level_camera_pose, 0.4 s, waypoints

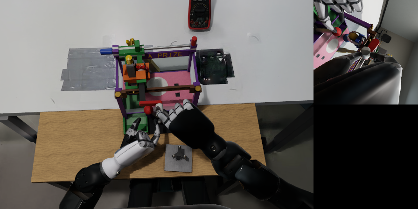R -10 655 272, -65 36 67, -50 -86 -3, 16, tips -6 91 167, -6 134 176, -16 97 119, -34 98 119, -51 98 109. L -49 755 281, 21 -7 98, 90 -38 -22, 42, tips -14 88 171, -15 152 177, 1 103 122, 22 107 121, 38 110 118. Camera 872, -3 92 40, 100 3 0
R497664318435536567450414497016t500500500i500500500m500500500r500500500l500500500 L488689320521493598590462478042t500500500i500500500m500500500r500500500l500500500

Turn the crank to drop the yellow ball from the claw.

R497664318435536567450414497000 L487687321519492598590462479048t500501500i500499500
